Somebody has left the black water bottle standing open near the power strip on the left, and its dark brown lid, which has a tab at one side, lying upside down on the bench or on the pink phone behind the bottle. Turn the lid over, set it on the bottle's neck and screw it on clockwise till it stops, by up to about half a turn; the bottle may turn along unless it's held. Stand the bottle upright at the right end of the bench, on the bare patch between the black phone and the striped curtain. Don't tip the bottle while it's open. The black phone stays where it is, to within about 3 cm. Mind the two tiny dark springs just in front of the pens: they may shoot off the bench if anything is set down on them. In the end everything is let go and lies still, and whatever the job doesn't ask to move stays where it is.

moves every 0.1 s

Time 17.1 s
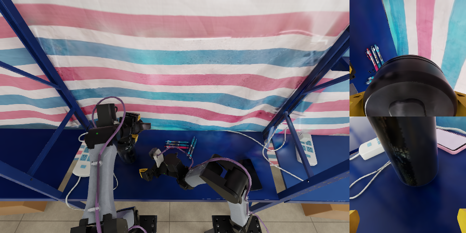C552 R465702337413532538546522586093 L462649354530570564508431572068

R476494517533511502500 L471536488459465497490
R488491516524509503500 L472536486460465499490
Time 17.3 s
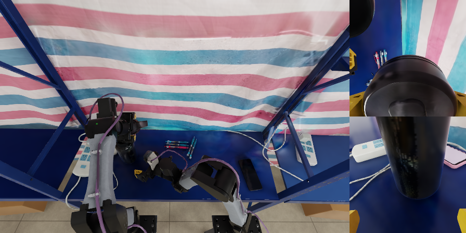C552 R461702338414526544548509588093 L458652355522580556494444583068

R498492513515508503500 L474534484461465502490
R500496510510506503500 L474532484461466503490
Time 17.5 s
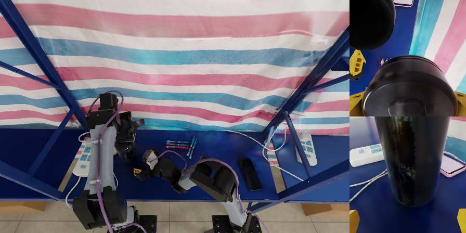C552 R460699339415522547549504587093 L454655356514588546480457588068

R501501508506505503500 L475529483464468505490
R500504506504504502500 L476527480465469507490
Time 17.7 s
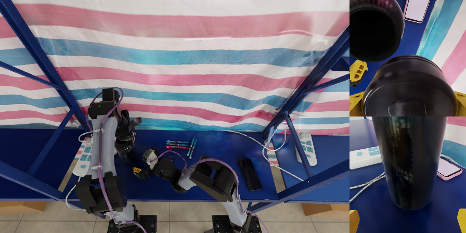C552 R461698340415521549550503586093 L450658358506593535467468589068

R500505505503503502500 L483521476471476506490
R500506505503503502500 L489516475477483504490
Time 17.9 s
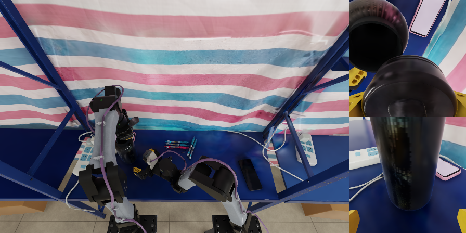C552 R461699340416520550551502586093 L447660358500596527458476587068

R500504503502502502500 L494512473482490502490
R500499502502501502500 L497509476486494501490
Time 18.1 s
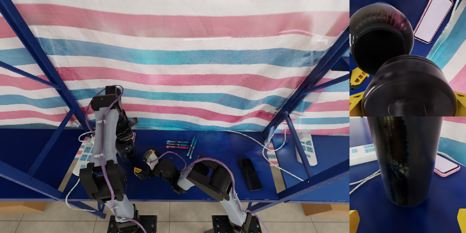C552 R461701341416520551552502585093 L446661357498597523454478586068

R499494501502501502500 L499509478487496501490
R499495500 L499510480488498500490
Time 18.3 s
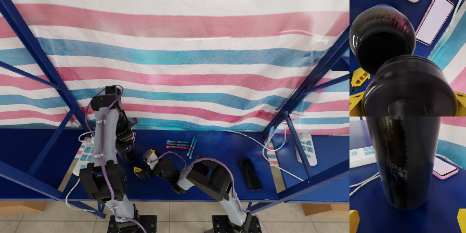C552 R461700341416519552553502585093 L446661356497597522453479586068

R499498500 L500510481489498500490
L501510482489499500490
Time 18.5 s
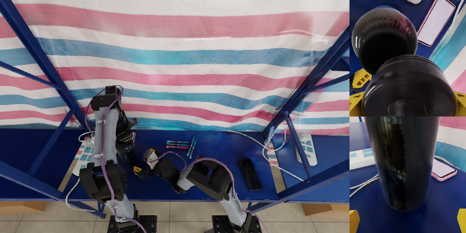C552 R461700342417518552553501585093 L446661355497598521452480586068

R499501498 L501509484490499500490
R499502498 L501507486492500500490
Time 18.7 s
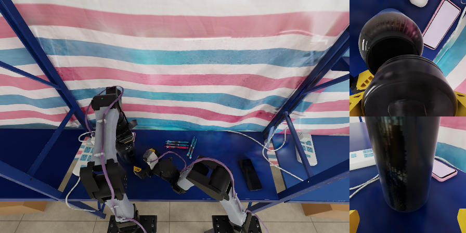C552 R461699341416518552553501585093 L446662354497599517452484586068

R500502498 L501504490494500499490
L501502493497500499490
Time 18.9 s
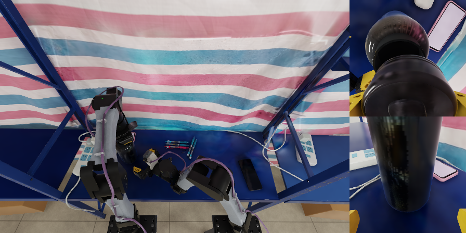C552 R461699341416518552553501585093 L446663352497599514452487587068

L501501496
hold
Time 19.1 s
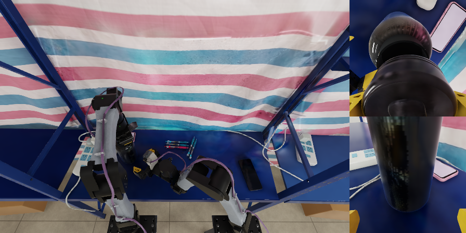C552 R461699341416518552553501585093 L446663352497599513452487587068

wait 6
R498502502 L498500498
R496502503500500500500 L496500496500501500490
